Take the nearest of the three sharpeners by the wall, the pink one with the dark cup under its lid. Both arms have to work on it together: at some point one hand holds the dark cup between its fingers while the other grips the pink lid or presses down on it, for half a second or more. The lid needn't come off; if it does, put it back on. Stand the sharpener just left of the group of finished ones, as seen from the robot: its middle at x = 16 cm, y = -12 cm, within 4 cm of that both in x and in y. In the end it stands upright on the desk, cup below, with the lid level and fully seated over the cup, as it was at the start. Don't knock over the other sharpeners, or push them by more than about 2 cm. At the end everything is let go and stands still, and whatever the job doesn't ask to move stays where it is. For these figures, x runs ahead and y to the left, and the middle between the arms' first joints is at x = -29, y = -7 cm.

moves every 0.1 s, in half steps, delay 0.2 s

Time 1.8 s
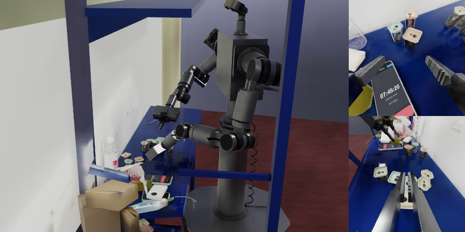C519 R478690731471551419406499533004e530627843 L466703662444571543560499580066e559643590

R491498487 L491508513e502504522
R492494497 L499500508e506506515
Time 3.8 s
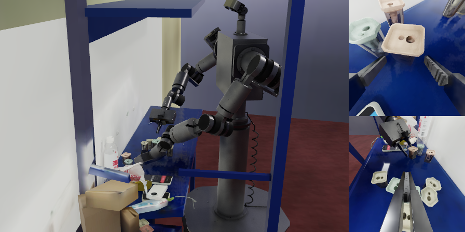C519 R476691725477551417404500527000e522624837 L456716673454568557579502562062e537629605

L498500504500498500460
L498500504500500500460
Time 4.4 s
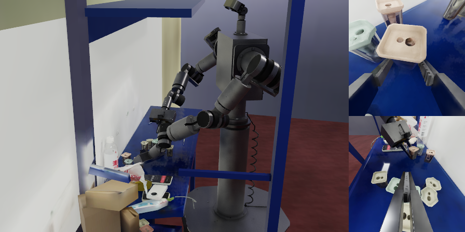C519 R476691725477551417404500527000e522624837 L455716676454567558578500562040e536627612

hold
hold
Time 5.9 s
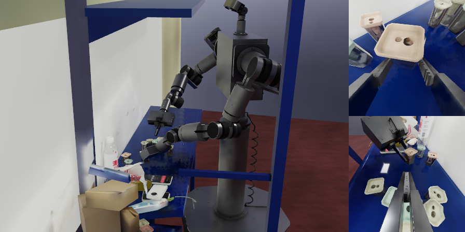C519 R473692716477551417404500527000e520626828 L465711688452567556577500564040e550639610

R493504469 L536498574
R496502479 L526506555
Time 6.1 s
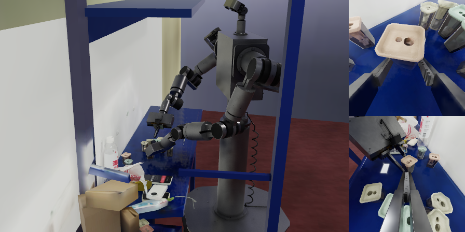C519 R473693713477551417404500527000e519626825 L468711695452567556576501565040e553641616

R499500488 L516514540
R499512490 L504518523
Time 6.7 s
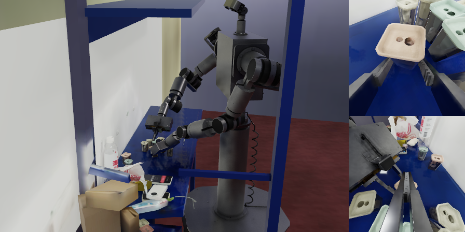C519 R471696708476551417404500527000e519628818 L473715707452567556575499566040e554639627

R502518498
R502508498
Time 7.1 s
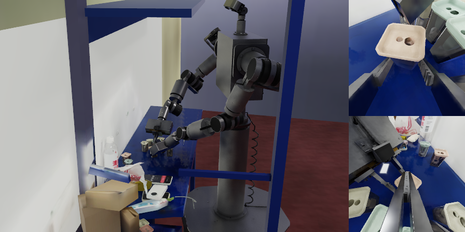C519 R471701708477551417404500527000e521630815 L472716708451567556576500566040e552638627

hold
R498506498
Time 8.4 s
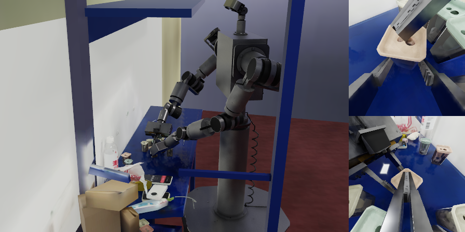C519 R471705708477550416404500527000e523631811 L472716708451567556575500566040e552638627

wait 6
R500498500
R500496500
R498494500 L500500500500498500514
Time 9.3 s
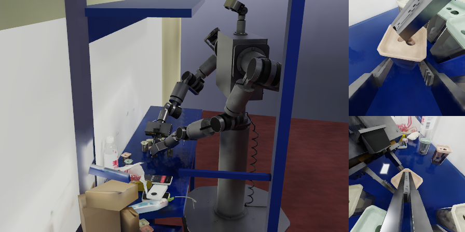C519 R471705708477550416404500527000e523631811 L472716708451567556575499566040e552638627

R498490500 L500498500500498500507
R502472504 L502496498500500502511
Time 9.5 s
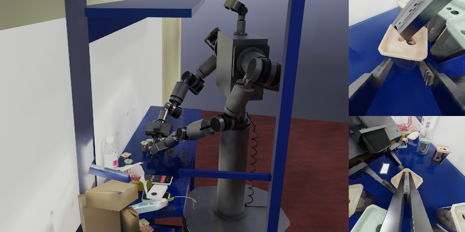C519 R471705708477550417404500527000e522631811 L472716708451567556575500566042e552638627

R503456508 L502496498
R507446543 L509488491
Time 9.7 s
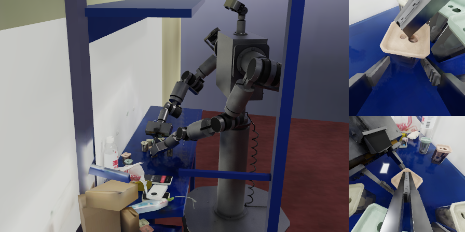C519 R472703708477551417404500526000e521630814 L472716707451567556575500566052e553638627

R516442574 L514482483
R512456574 L525474471
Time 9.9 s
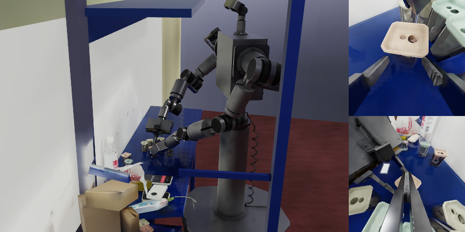C519 R472699710478550417403500526000e521628819 L473715707450566556575500566053e554639625

R510468553 L532460463
R505484525 L537452456500500498509
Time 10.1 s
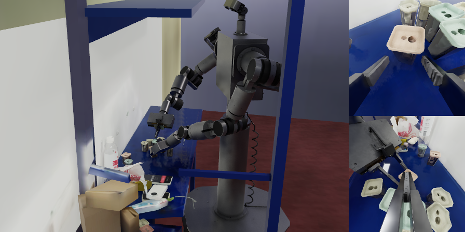C519 R474692720477551417404500527000e521625831 L475711704450566556575500566053e556642618

R499496508 L537444456500500498509
L528458467498498500506e541520472
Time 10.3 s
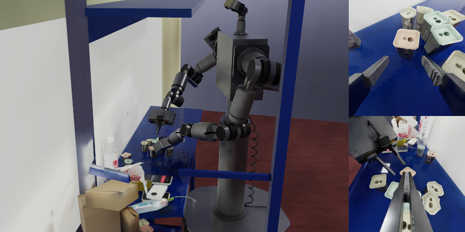C519 R475691723477551417404500527000e521624835 L479706700451566556575500566060e558645611

L519474478e544520499
L511488491
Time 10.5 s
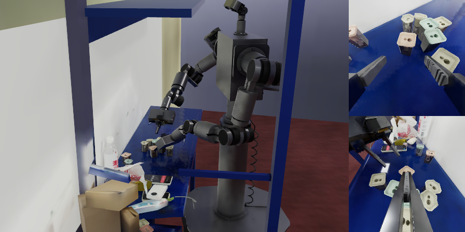C519 R475691723477551417404500527000e521624835 L482702695451567555576502565065e562647607

L500496496
hold
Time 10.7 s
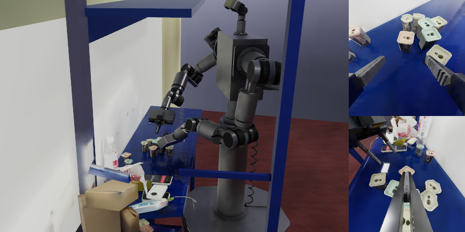C519 R475691723477551417404500527000e521624835 L484699695451567556575500566065e565648607

hold
hold
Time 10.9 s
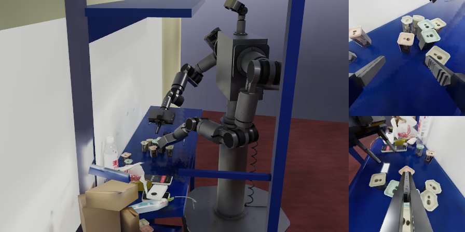C519 R475691723477551417404500527000e521624835 L484699695451567556575500566065e565648607

hold
hold
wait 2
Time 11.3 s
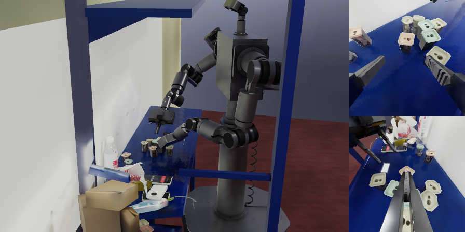C519 R475691723477551417404500527000e521624835 L483699695451567556575501566065e565648607

hold
hold
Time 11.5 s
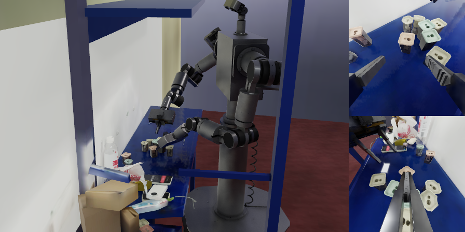C519 R475691723477551417404500527000e521624835 L483699695451567556575501566065e565648607

hold
hold
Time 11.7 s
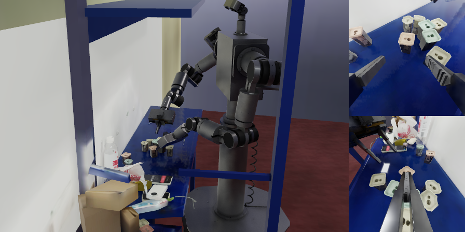C519 R475691723477551417404500527000e521624835 L483699695451567556575501566065e565648607

hold
hold
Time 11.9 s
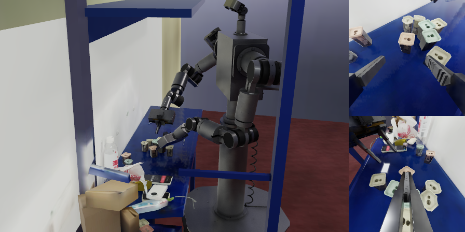C519 R475691723477551417404500527000e521624835 L483699695451567556575501566065e565648607

done
